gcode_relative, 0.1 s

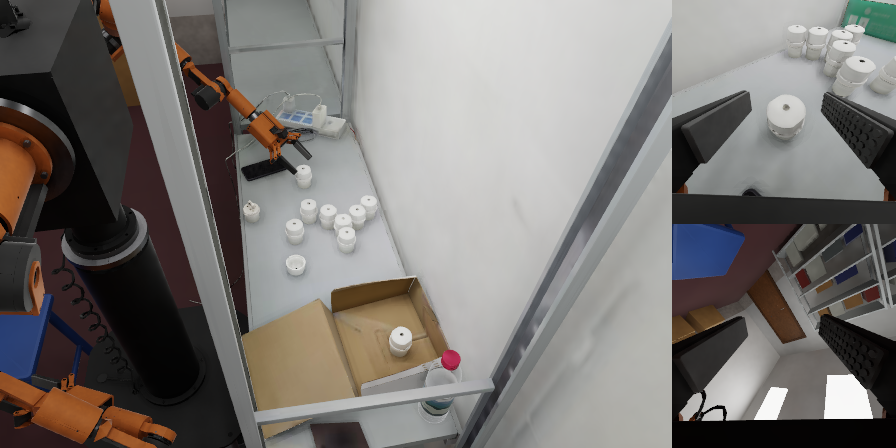R -199 -212 80, -90 44 -5, -40 -76 51, 73. L 452 384 76, 63 -53 -57, -64 -77 0, 71. Camera 331 -744 1008, 13 68 -72, 98 -18 1

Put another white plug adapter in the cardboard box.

T2 G91 G1 X0.2 Y0.2 Z-4.7 A0.0 B0.0 C0.0 S72.2
